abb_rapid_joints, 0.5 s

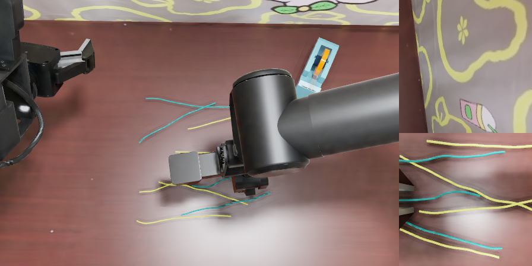R joints -81 -24 117 -113 -61 66 2, 289 -79 14, 1 0 -100, 99 15 1, 20. L joints -1 13 5 -142 26 83 8, 462 223 218, 81 -12 -58, -15 -99 0, 107. Camera 135 3 842, 27 0 -96, 2 -100 1
T_ROB_R: MoveAbsJ [-81.4,-23.9,117.2,-112.8,-61.5,65.5,1.8], vmax, fine, tool0;
T_ROB_R: g_MoveTo 20.5;
T_ROB_L: MoveAbsJ [-1.3,13.1,4.9,-142.0,26.0,83.4,8.4], vmax, fine, tool0;
T_ROB_L: g_MoveTo 106.6;

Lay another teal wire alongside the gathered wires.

T_ROB_R: MoveAbsJ [-81.5,-24.0,117.4,-113.0,-61.3,65.1,2.0], vmax, fine, tool0;
T_ROB_R: g_MoveTo 0.0;
